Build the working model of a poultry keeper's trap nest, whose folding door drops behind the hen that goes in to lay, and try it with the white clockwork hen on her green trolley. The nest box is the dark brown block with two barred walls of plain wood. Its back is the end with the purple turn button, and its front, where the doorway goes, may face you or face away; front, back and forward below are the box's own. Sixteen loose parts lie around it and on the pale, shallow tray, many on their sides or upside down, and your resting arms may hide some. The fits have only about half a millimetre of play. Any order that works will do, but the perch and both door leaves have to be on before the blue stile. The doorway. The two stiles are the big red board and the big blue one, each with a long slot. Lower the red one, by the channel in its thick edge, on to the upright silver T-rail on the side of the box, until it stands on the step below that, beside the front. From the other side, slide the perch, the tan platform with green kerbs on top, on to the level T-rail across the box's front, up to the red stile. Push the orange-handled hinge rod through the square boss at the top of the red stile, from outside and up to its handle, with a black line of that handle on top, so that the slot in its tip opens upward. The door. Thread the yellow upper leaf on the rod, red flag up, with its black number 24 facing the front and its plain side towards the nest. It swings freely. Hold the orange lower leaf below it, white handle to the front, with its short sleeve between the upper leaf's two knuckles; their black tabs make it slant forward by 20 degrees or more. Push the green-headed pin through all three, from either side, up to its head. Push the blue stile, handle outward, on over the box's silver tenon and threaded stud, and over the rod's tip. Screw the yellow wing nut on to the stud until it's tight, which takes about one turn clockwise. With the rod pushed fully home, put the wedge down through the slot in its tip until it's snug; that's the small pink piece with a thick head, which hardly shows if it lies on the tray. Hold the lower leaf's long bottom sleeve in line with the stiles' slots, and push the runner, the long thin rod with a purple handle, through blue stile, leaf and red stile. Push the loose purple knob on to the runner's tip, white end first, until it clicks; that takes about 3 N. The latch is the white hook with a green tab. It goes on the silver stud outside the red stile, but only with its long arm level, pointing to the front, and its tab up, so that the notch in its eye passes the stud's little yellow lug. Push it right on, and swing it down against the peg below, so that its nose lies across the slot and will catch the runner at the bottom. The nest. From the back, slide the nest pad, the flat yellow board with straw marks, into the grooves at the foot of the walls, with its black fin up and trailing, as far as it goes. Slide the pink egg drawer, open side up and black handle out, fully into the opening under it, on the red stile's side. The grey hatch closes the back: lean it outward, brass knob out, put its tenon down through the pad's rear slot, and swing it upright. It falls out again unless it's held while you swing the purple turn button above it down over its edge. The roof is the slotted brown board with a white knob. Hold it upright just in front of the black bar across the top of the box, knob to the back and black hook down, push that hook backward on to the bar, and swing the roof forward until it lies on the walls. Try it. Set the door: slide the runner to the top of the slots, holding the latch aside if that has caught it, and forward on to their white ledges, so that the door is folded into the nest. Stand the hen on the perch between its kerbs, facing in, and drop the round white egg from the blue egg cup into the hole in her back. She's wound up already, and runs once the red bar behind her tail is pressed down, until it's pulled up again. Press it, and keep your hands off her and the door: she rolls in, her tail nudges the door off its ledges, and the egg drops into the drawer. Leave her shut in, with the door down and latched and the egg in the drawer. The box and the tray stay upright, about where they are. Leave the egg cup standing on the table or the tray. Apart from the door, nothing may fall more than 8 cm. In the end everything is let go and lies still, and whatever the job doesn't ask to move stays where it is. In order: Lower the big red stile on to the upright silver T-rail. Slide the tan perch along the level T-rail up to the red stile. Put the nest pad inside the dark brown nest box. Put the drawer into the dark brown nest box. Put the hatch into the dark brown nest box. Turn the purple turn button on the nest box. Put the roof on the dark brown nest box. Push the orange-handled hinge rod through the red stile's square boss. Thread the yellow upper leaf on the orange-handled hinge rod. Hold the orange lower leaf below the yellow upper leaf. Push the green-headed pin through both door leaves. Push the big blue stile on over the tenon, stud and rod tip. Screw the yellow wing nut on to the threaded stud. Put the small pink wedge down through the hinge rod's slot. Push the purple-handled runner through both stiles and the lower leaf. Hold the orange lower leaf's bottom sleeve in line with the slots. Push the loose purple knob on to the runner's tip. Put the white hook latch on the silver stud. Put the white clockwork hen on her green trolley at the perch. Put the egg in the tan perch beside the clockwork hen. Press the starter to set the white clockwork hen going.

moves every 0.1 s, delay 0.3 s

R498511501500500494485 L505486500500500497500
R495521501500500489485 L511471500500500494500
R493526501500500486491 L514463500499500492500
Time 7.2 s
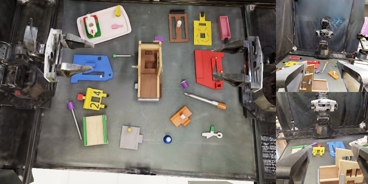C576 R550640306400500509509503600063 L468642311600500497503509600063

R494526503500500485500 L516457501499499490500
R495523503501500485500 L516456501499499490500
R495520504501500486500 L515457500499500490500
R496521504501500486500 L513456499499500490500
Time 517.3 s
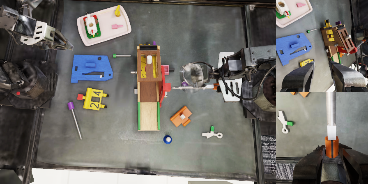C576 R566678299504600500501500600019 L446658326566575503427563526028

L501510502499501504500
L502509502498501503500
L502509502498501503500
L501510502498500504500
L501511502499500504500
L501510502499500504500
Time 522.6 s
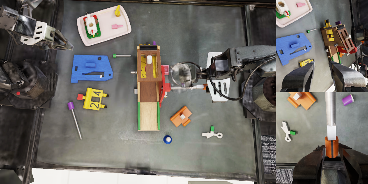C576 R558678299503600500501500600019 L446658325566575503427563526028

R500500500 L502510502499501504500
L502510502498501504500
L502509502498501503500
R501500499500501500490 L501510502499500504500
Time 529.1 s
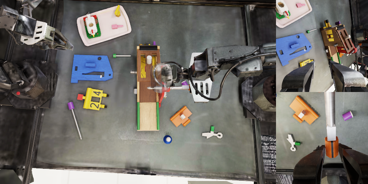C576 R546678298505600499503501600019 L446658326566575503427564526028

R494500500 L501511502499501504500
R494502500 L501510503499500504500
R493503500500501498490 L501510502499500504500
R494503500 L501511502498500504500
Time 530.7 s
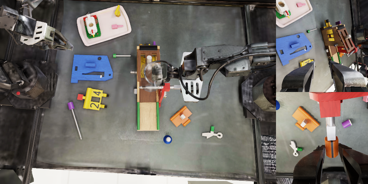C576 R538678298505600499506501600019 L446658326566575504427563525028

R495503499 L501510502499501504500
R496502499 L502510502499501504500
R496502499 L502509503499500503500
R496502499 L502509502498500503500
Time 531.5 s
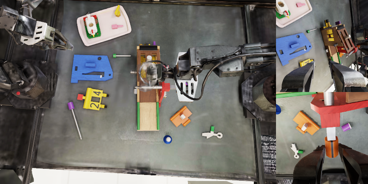C576 R535678298505600499506501600019 L446658325566575503427564526028

R496503500 L502510502498501504500
R500500500 L502509502498501503500
R500500500 L501510502499501504500
L501510503499500504500
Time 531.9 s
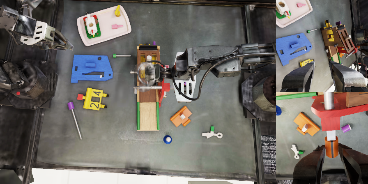C576 R534678298506600499506501600019 L446658325566575503427563526028

L501511502498500504500
L501510502498500504500
L501510502498500504500
R499501501 L502510502498500504500
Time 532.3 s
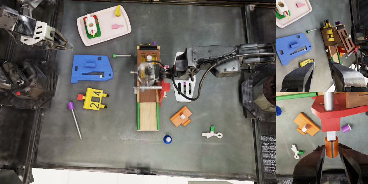C576 R534678298506600499506500600019 L446658326566575503427563526028

L501511502498500504500
R499502500 L501510502498500504500
R498502500 L501510502498500504500
R497502501 L501510502499500504500
R495503500 L501511502499500504500
R500500500 L502509502499501504500
R500500500 L502509501498501504500
L501510501498501504500
L502509502498501503500
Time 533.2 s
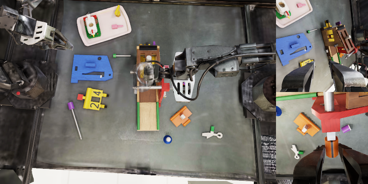C576 R534678298506600499505500600019 L446658326566575504427563526028

L502510502499501504500
L501510503499500504500
L501510502498500504500
L502509502498500504500
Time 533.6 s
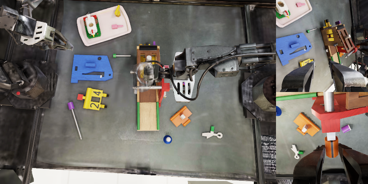C576 R534678298506600499505500600019 L446658325566575503427564526028

L502510502498500504500
R500500500 L502510502498500504500
R501501499 L502509502498501504500
R501502500 L502509502499501504500
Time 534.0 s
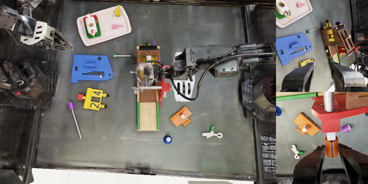C576 R534678298506600499505500600019 L446658326566575503427563526028

R502502500 L502510502499501504500
R502503500 L502510502499500503500
R503503499 L502509501498500503500
R503503500 L501510501498501504500
R503503499 L501510501498501504500
R503503500 L501510502498501504500
R503503500 L501509502499501504500
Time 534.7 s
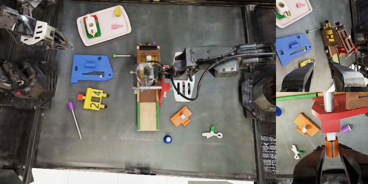C576 R534678298506600499505500600019 L446658326566575503427563526028

R503503499 L501510502499500504500
R503503499 L501510502499500504500
R503503499 L502509502499500503500
R503503500 L502509502498501503500
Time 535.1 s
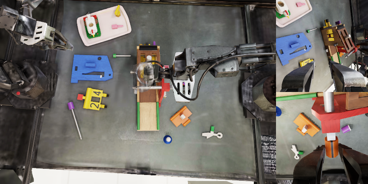C576 R534678298506600499505500600019 L446658326566575503427563526028

R503503500 L502509501498500503500
R503503499 L501510502499500504500
R503503499 L501510502499500504500
R503503500 L501510501498501504500
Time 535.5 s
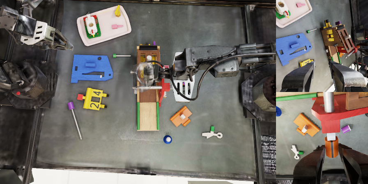C576 R534678298506600499505500600019 L446658326566575503427564526028

R503503500 L501510501498501504500
R503503499 L501509502499501504500
R503503499 L502510502499501504500
R502502500 L502509502499500504500
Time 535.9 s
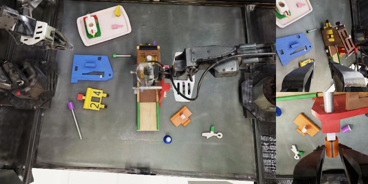C576 R534678298506600499505500600019 L446658325566575503427563526028

R503502500 L501510502499500504500
R503502500 L502510502498501503500
R503502500 L502509502498501503500
R503502500 L501509502499500504500
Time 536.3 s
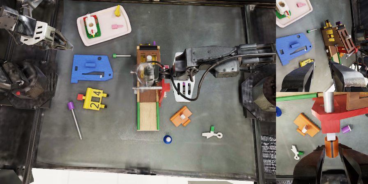C576 R534678298506600499505500600019 L446658326566575503427563525028

R503502500 L501510502499500504500
R503502500 L501510502498501504500
R503502500 L501510502498501504500
R503502500 L501510502498500504500
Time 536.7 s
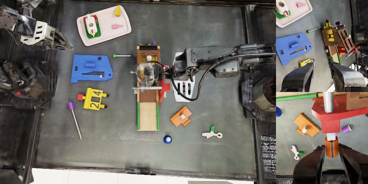C576 R534678298505600499505500600019 L446658325566575503427563525028

R503502500 L501510502499500504500
R503502500 L502510502499500504500
R503502501 L502509502499501503500
R503501500 L502509502499501503500
